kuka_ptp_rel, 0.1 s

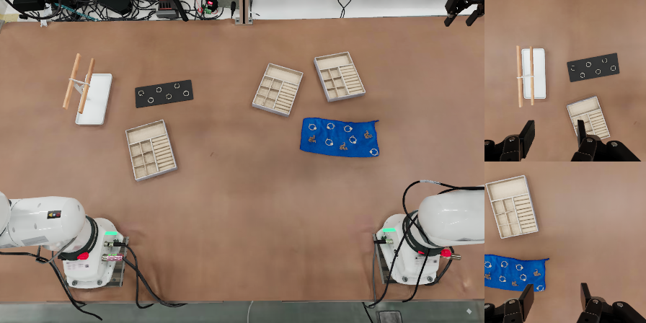R joints -1 -2 -7 -100 1 95 -8, 534 -593 408, -7 1 -100, 0 -100 -1, 59. L joints 4 -4 -11 -91 1 89 -5, 533 467 504, 3 2 -100, -2 -100 -2, 53. Camera -113 14 1035, 35 1 -93, -1 -100 -1

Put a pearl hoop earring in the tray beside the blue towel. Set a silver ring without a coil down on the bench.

R: PTP_REL {A1 0.54, A2 -2.04, A3 0.74, A4 -4.44, A5 -0.27, A6 2.61, A7 1.56}
R: GRIP(50.5)
L: PTP_REL {A1 -0.17, A2 -0.24, A3 -0.41, A4 -3.16, A5 -0.15, A6 2.79, A7 -0.94}
L: GRIP(50.1)
